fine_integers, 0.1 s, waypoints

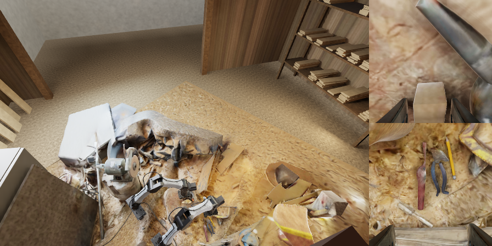R 410 -263 97, -1 1 -100, 88 -47 -1, 59. L 366 -6 18, -1 1 -100, 88 -48 -1, 37. Camera -72 -522 1662, 45 53 -72, 76 -65 0
40954,-26258,9655,-26844,-16058,-31,5945,36559,-617,1789,-26883,-16029,96,3734

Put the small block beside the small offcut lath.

40969,-26253,9681,-26893,-16042,24,5992,36632,-729,1490,-26911,-15890,-19,3226
